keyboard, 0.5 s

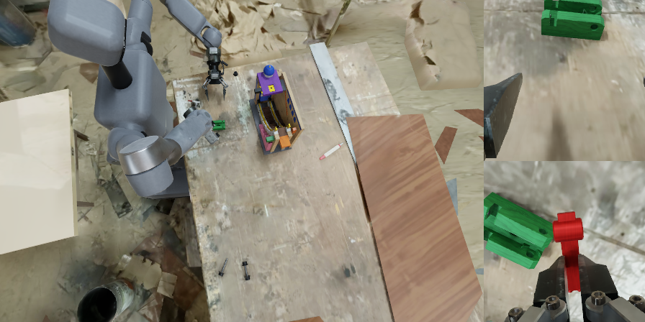R -166 1017 446, -3 94 33, -77 19 -61, 11. L -133 1026 622, 4 52 -85, -99 -9 -11, 82. Camera 1088, 1 96 26, 100 -1 0

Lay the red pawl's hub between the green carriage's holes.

R> a10 f3 w10 k5 q20 l3 x11
